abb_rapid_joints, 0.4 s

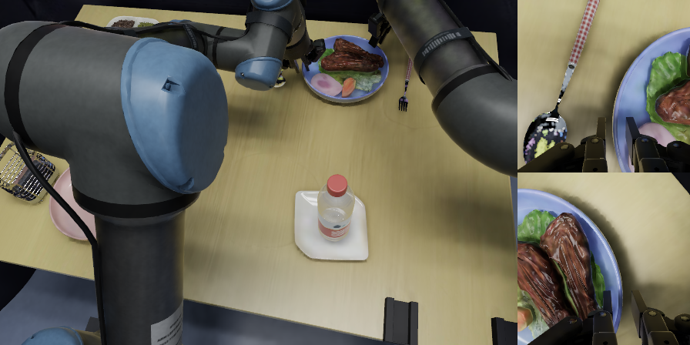R joints -69 -155 -32 -85 105 -31, 833 -82 48, -11 22 -97, 76 -61 -22, 20. L joints -96 -128 -91 -31 85 -23, 726 91 47, 33 -13 -94, 23 -95 21, 19. Camera 74 1 760, 43 17 -89, 20 -98 -9
T_ROB_R: MoveAbsJ [-68.8,-154.9,-31.7,-85.0,104.7,-30.6], vmax, fine, tool0;
T_ROB_R: g_MoveTo 19.7;
T_ROB_L: MoveAbsJ [-96.3,-127.5,-91.3,-31.2,84.9,-23.2], vmax, fine, tool0;
T_ROB_L: g_MoveTo 19.5;

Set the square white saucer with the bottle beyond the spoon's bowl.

T_ROB_R: MoveAbsJ [-69.2,-154.8,-28.4,-88.4,104.7,-30.9], vmax, fine, tool0;
T_ROB_R: g_MoveTo 11.9;
T_ROB_L: MoveAbsJ [-96.1,-124.8,-92.2,-33.1,84.8,-23.0], vmax, fine, tool0;
T_ROB_L: g_MoveTo 12.3;
